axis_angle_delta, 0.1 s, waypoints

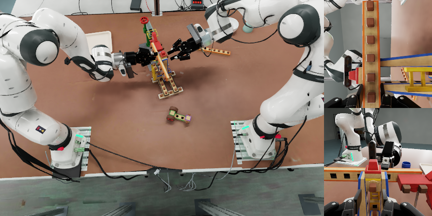R 410 -67 207, -30 92 -26, 95 31 -2, 40. L 410 18 209, 6 -100 1, 0 -1 -100, 31. Camera -257 11 1030, 39 -1 -92, -5 -100 -1

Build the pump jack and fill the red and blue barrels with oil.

right position: 0.6 -2.0 0.6; rotation: 0.73 -0.10 0.68 0.2; gripper: 3.9
left position: -0.1 0.0 0.0; rotation: -0.20 0.98 0.00 2.8; gripper: 0.0
